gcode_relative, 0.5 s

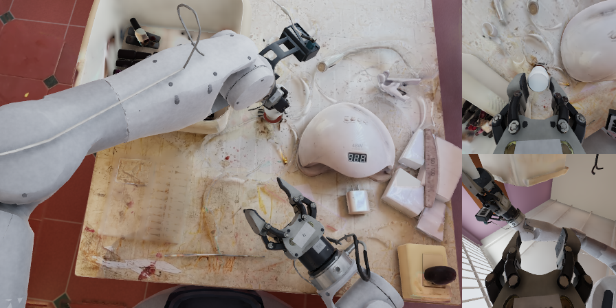R 331 -48 167, 69 72 10, -73 69 0, 72. L 557 -67 100, 31 -34 -89, -73 -68 0, 43. Camera 169 -5 853, 32 3 -95, 8 -100 0

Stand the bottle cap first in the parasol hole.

T2 G91 G1 X0.1 Y0.4 Z-11.4 A0.0 B0.0 C0.0 S0.0
